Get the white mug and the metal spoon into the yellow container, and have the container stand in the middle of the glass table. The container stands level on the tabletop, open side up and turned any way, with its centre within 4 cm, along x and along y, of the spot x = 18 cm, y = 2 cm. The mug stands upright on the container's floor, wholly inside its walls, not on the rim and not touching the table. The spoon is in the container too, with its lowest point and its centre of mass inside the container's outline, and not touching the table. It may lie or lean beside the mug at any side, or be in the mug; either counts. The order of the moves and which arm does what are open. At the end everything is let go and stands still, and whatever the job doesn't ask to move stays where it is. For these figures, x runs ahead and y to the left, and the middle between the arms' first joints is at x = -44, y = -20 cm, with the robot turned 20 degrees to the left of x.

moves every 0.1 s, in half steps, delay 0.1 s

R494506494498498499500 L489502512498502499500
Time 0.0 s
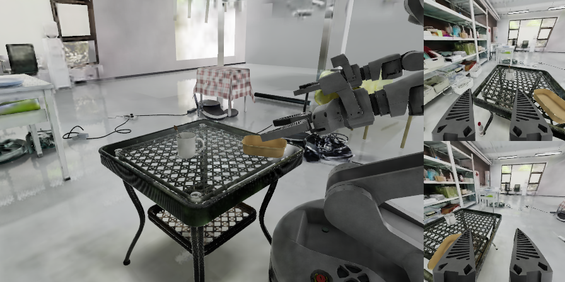C521 R594556545416535542544499590119e730507456 L540558426416537540543500590119e684505354

R490510490 L478506524
R482516483496496495487 L462506541499506497500
R481522481494496494487 L454508552497508496500
R481514485495498497495 L457502547498508499500
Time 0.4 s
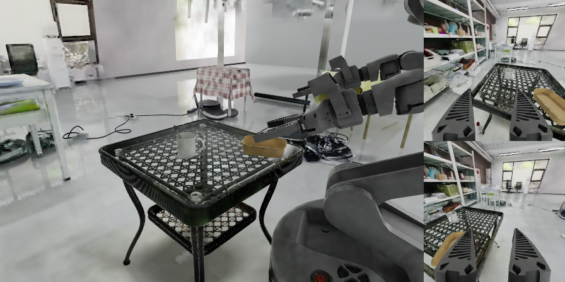C521 R592559542416539538542501591105e729510457 L535561433419541542546500589119e677516355

R479518484496496495486 L455502546498508499500
R475522480496496495486 L452510551497508496500
R472522476494496494494 L448508558499508497500
R481516485496496495500 L464500542
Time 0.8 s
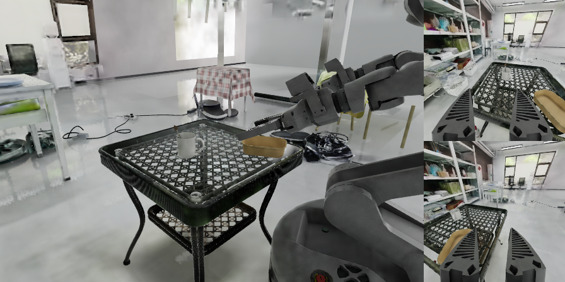C521 R588564538417543535540503592089e727515459 L526564442422543545550501586119e662533358

R479514484497496496484 L465502540498506499500
R474524477494494494484 L458514548497508496500
R470530475492494494493 L450512555497508496500
R478518481495496497500 L467504541498506499500
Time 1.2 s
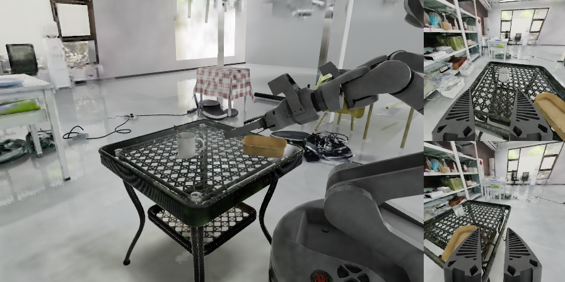C521 R583569534418548530537505593072e724522462 L518567451425546548554501584119e646543363

R478518481495496497484 L465504540498506499500
R475530475494496494484 L458514548497508496500
R469532472492494494494 L450514555497510496500
R481520485496496495500e480532521 L466506538498506499500
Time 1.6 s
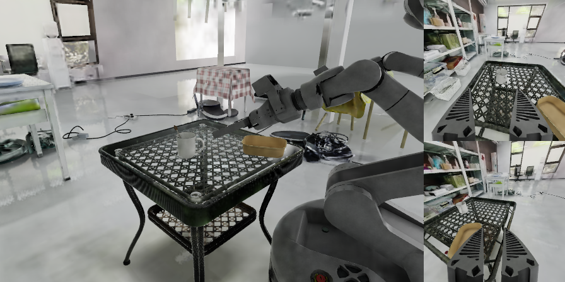C521 R579574529419552525535508594055e719528465 L510569459428549550558501581119e632549368

R478520481496496495487 L466506538498506499500
R475530475492494494487 L459516546497506496500
R471532473492494494494 L452518556497508496500
R478520481495496497500 L468508539499506497500
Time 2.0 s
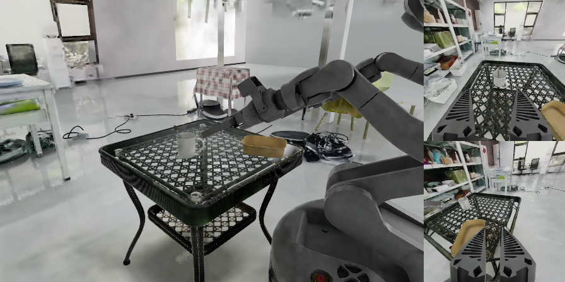C521 R575579525420557520532511594041e714534468 L503573468432551552561501579119e619552373

R479520484495496497500 L467508537499506497500
R476530478492496494500 L464518546497508496500
R473530474492494494500 L458516548497508496500
R478520481495496497500 L467510537499506497500
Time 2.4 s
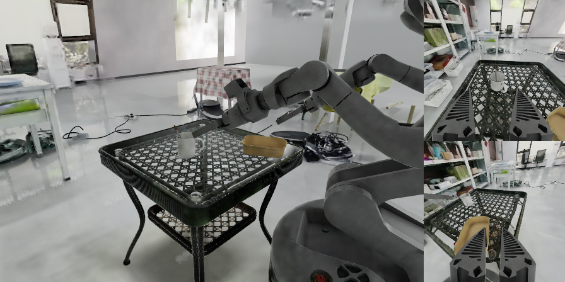C521 R571584522422560516530514595041e708539470 L495576476435553554565501576119e607552377

R482516483495496497500 L475508530499504497500
R486514483495496497500 L478508529499504497500e458490507
R487512486 L481506526498504499500e462490502
R489510487496498498500 L479504514497502501500
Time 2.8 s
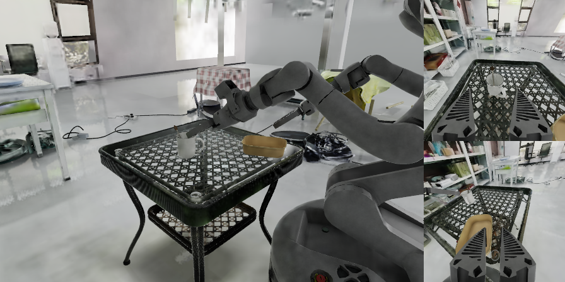C521 R568587519423562513528515595041e704542471 L491578481438555555567500575119e599551380

R490508490 L485502515
R490506493 L489500512500504500500
R494506494498498499500 L492500511
R493504496 L492500511
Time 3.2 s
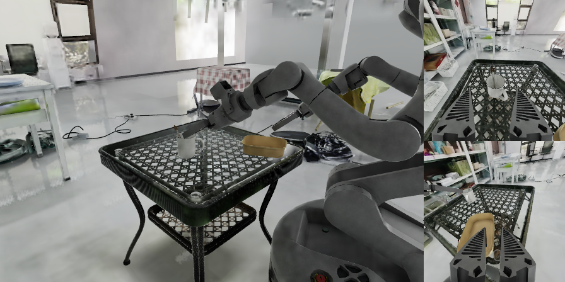C521 R567589518423563511527516595041e703543471 L489579483439556556568500574119e596550381

R496506495 L495502513
R496506495 L494502511
R494504494498500499500 L494500511500502500500
R495500497 L496498507
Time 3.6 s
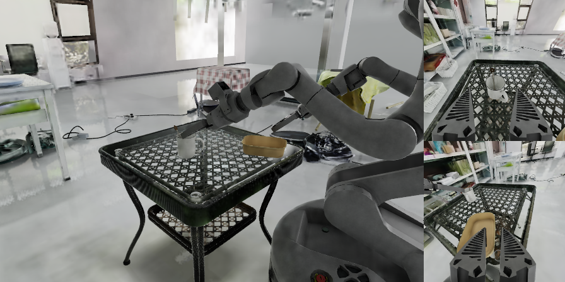C521 R566590517423563510527517595041e702543472 L487580485439556556568500573119e594549381

L500498504
hold
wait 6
R493510501 L494506508
R486520501500498500500 L485514515
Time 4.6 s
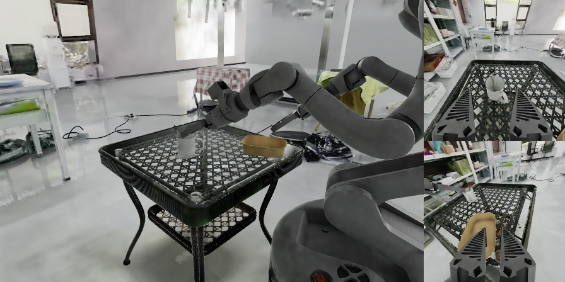C521 R566591517424564510527517595041e700544472 L487580486440556557569500573119e593549382

R473528504 L476520523
R468528505500496500500 L473520524
R470526504 L473516520
R481514506 L481508510
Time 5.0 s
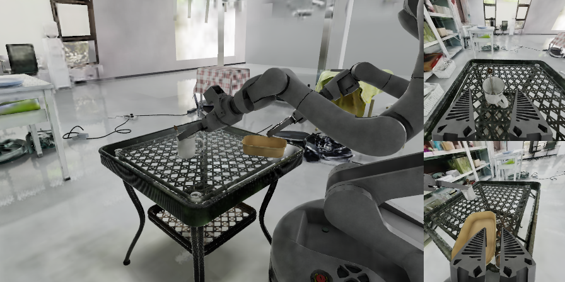C521 R561597517424564509525517595041e697546474 L483585490440556557569500572119e590548385

R486512506 L484506509
R485512503 L485508510
R486512501 L485508510
R489508503 L487506507
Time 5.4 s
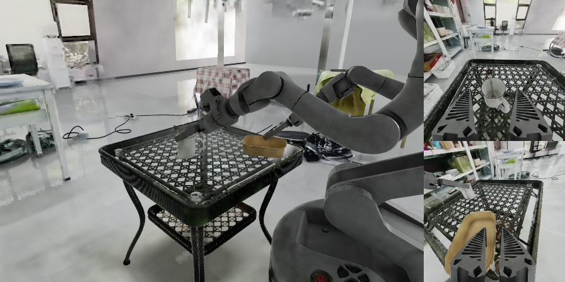C521 R558599518424564508525518595041e695547475 L481587493440556557569500572119e589548387

R491506504 L488504505
R491506504 L491504504
R491506504 L491504504
R491506504 L491504504
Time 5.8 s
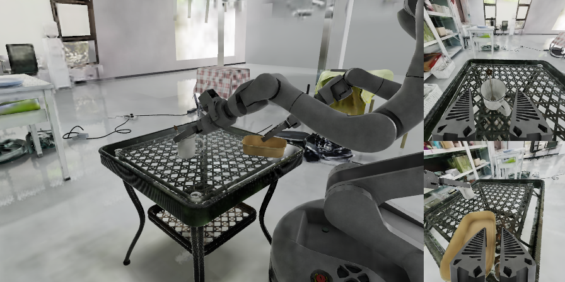C521 R557601518424564508525518595041e694548476 L480588494440556557569500572119e588547388

R494504503 L492502502
R494502503502498501495 L493500501500498500495
R496500503502498501495 L493500501500498500495
R498500504502500501491 L496500500500498500491
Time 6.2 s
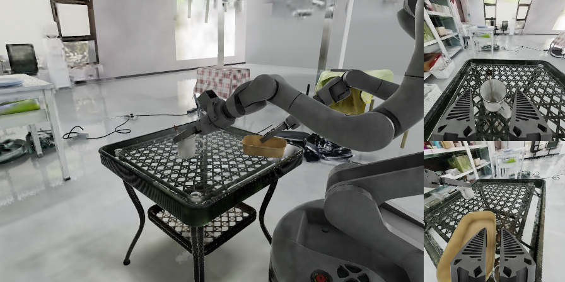C521 R556602518424564508525517595036e693548476 L479589495440556557569499573114e587547389

R498500504502500501491 L496500498500500500491
R499500502500500500491 L496498498499500502491
R502500501500500500491 L496498498499500502491
R501500503500500500491 L497498496500498500491
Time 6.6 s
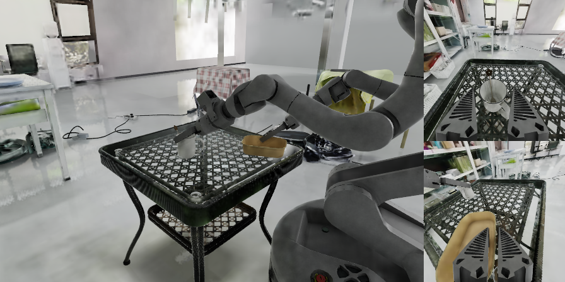C521 R555602518423564508524517595021e693548476 L479589495440556557569500572099e587547389

R501500503500500500491 L497498496500498500491
R501500503500500500493 L499500497500500500491
R501500503500500500494 L499502497498500499491
R501500503500500500495 L499502497498500499491
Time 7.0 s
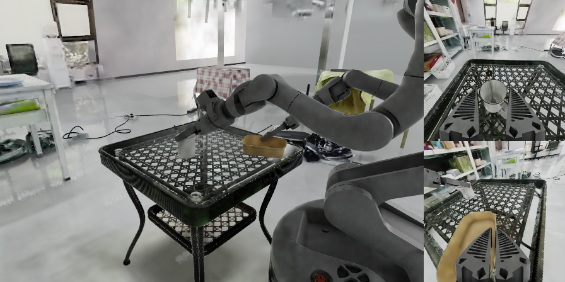C521 R555602518423564508524518595006e693548476 L478588495440556557569500573084e587547389

R501500503500502500495 L500500500500500500491
L500500500500500500491
L500502500500500500491
L500502500500500500495
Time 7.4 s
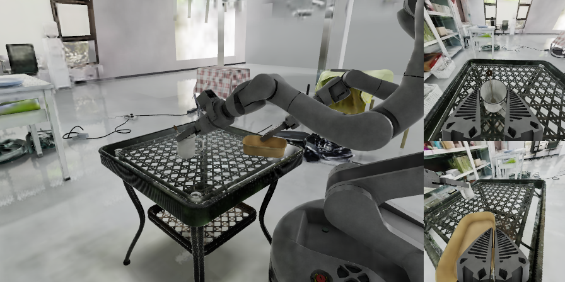C521 R555602518423564508525518595004e693548476 L478588495440556557569500573077e586547389

R500500500500500500506 L500500500500500500495
R492486502 L500494500500500500495
R485474503 L500486500500500500506
R456474510 L500476500
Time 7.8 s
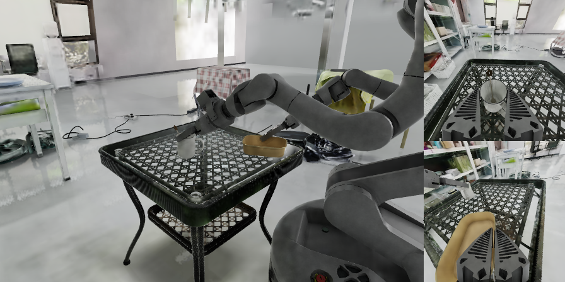C521 R555600519424564508525517595004e690549477 L479588494440557557569500573077e586547389

R433482514502498501500 L499466502
R436486509 L498468504
R435490511499496502500 L499466506
R428496511 L501460507502502501500
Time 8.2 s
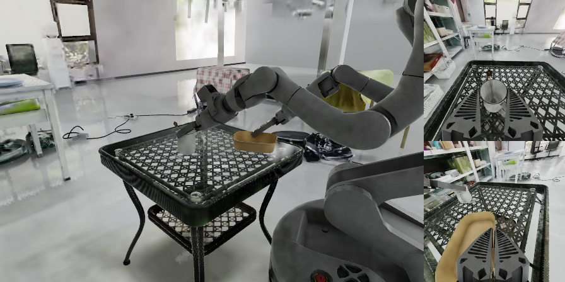C521 R543598522424564508524517596004e679552481 L479583494440557556569500573077e585547390

R423494513499494502500 L501456510
R446492507 L501470507
R446494507 L503468511502504501500
R434498508498496499500 L508460518
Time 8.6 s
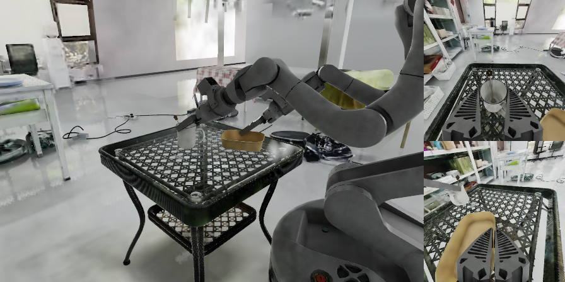C521 R532598525423564507522517596004e667554486 L479577495441556557570500572077e583546391

R423494508 L509452521500504500500
R444490502 L508466518
R444492502499494502500 L512474525
R432496504499494502500e445494534 L520480534502504501500
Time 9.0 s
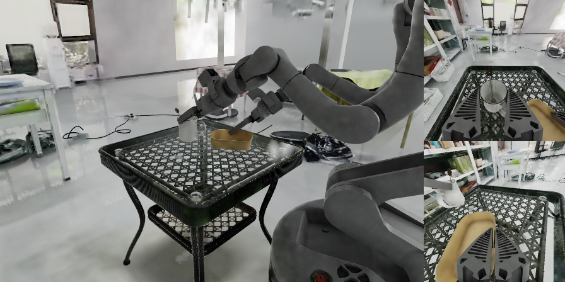C521 R520599528424565505521517596004e655553490 L481571498442557558571501571077e581544393

R420490509501494503500 L522478539e492496514
R445490509 L514484525
R449490507 L515490524502502501500
R444496502499496502500 L515494526
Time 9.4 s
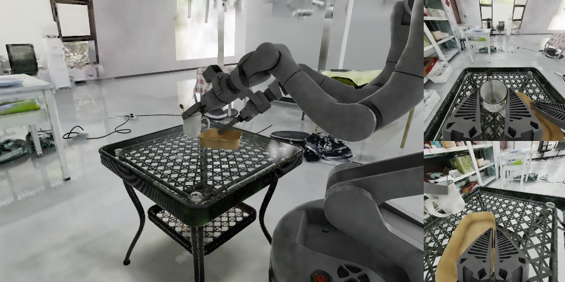C521 R509599531424564504519516597004e646552496 L484569504442556559572500570077e580544395

R443492501 L517496527500504500500
R452490501499496502500 L513496523
R461492497 L508496515
R471498496 L506500514
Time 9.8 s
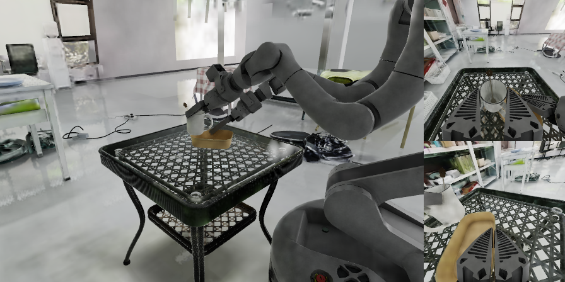C521 R500599533423564503518516597004e639549498 L487569508444556560573500568077e580544397

R476504494 L505502512
R481506492 L505500512
R484504491 L503498511
R486502492500496500500 L504500509
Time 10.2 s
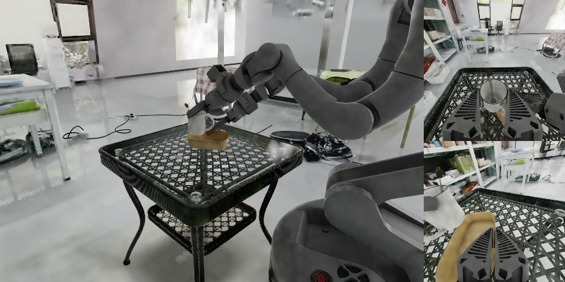C521 R497600533423564503518517597004e637548499 L488570509444557560573500568077e581544398

R486502492 L504500509e495498493
R488502498 L504500509e493496492
R488504496 L499498506
R490502497 L499496506
